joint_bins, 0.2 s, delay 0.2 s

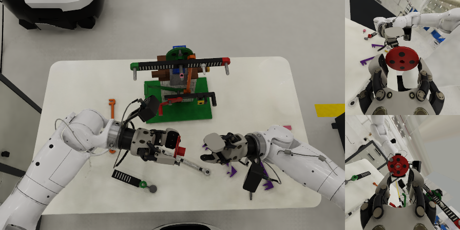R joints -48 -46 18 -81 -89 2 -73, 354 -46 245, -15 93 35, 55 -21 81, 41. L joints 48 -47 -38 -88 -29 -51 -60, 359 34 256, -28 -96 -7, -79 18 58, 78. Camera 186 53 897, 39 -2 -92, -6 -100 0

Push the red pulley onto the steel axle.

128 128 128 128 128 128 128 83 133 124 120 126 131 133 124 74
